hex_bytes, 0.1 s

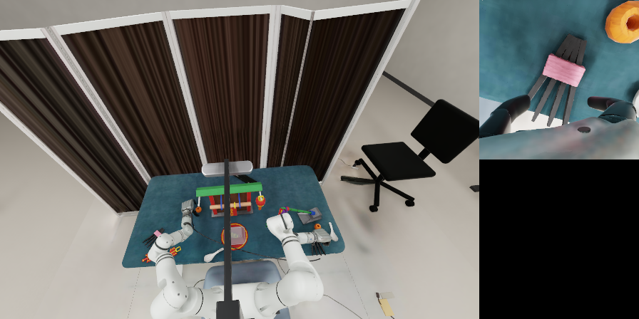R 445 1206 425, 0 100 -1, 92 1 40, 64, tips 0 90 125, -9 143 139, -14 82 80, -29 82 69, -48 84 66. L -349 1197 650, 46 87 18, -36 1 93, 90, tips -1 72 131, 10 153 139, 14 82 76, 29 81 63, 47 85 58. Camera 1255, -3 73 69, 100 4 0

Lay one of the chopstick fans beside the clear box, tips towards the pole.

84A80C81C80080080043E800800800800800800800800800800800800800800800800800800800800800009800800800800800800800800800800800800800800800
